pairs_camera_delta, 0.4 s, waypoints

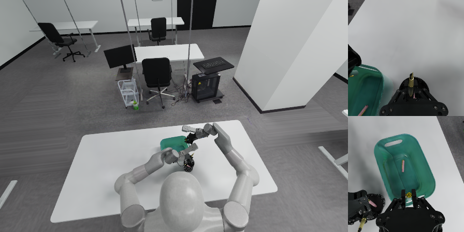R 98 193 1118, -58 40 71, 12 -82 56, 13. L 133 319 1096, 59 21 78, 47 69 -54, 10. Camera 1202, -1 -68 -73

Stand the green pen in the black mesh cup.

R: position x=-16 y=-1 z=+40 rotation rx=-3.7 ry=+1.9 rz=-9.6 grip=-13 | L: position x=+2 y=-3 z=+0 rotation rx=-0.2 ry=+0.1 rz=-0.1 grip=-10
